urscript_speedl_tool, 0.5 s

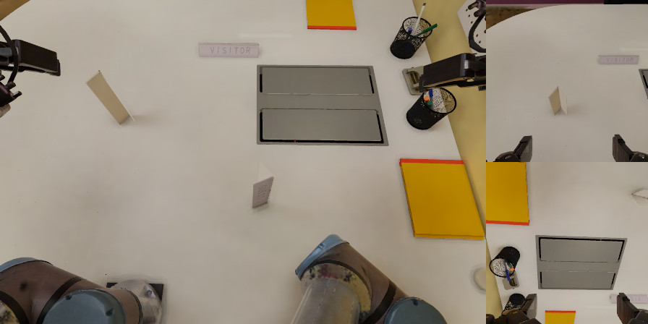R 306 345 273, -5 89 46, -100 -4 -3, 88. L -336 340 303, 0 87 49, 100 2 -2, 88. Camera 765, -1 92 39, 100 1 0

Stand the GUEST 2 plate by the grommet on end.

speedl(in_tool([-0.004, -0.009, 0.015, -0.01, 0.01, 0.00]), a=5) # right
rq_move(0) # right
speedl(in_tool([0.000, 0.000, 0.000, 0.00, 0.00, 0.00]), a=5) # left
rq_move(0) # left
